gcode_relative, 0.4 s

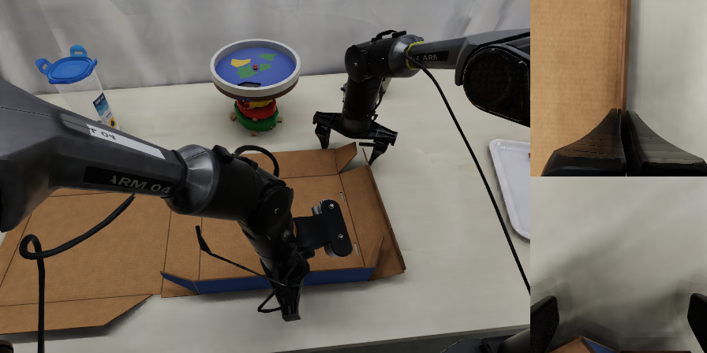R 425 -175 22, 0 -2 -100, -51 -86 2, 93. L 150 -18 58, 1 -24 -97, -100 1 -2, 2. Camera -49 37 548, 63 -4 -78, -9 -100 -2

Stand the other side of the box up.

T1 G91 G1 X-10.5 Y0.4 Z-0.8 A0.0 B-0.2 C4.0 S89.5
T2 G91 G1 X0.0 Y0.0 Z0.0 A0.0 B0.0 C0.0 S0.0
